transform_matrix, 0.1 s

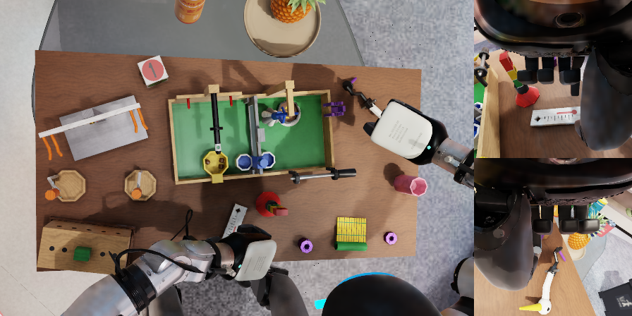R 343 -250 245, 29 -14 -95, -41 -91 0, 13, tips -30 -82 201, -27 -111 211, -11 -72 124, 12 -75 124, 33 -86 130. L 95 46 186, 0 1 -100, -32 -95 -1, 46, tips 3 72 201, 4 135 209, 10 76 122, 32 81 120, 54 87 122. Camera 314 189 1016, -4 -18 -98, 3 -98 18
right matrix: 0.863 -0.412 0.291 0.343 -0.389 -0.911 -0.136 -0.250 0.322 0.004 -0.947 0.245; gripper: 0.013; thumb: -0.030 -0.082 0.201; index: -0.027 -0.111 0.211; middle: -0.011 -0.072 0.124; ring: 0.012 -0.075 0.124; little: 0.033 -0.086 0.130
left matrix: 0.947 -0.320 0.002 0.095 -0.320 -0.947 0.013 0.046 -0.003 -0.013 -1.000 0.186; gripper: 0.046; thumb: 0.003 0.072 0.201; index: 0.004 0.135 0.209; middle: 0.010 0.076 0.122; ring: 0.032 0.081 0.120; little: 0.054 0.087 0.122

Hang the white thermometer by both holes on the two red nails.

right matrix: 0.863 -0.412 0.291 0.344 -0.389 -0.911 -0.136 -0.250 0.321 0.004 -0.947 0.245; gripper: 0.000
left matrix: 0.943 -0.333 -0.006 0.094 -0.333 -0.943 0.005 0.045 -0.007 -0.003 -1.000 0.182; gripper: 0.054; thumb: 0.003 0.073 0.201
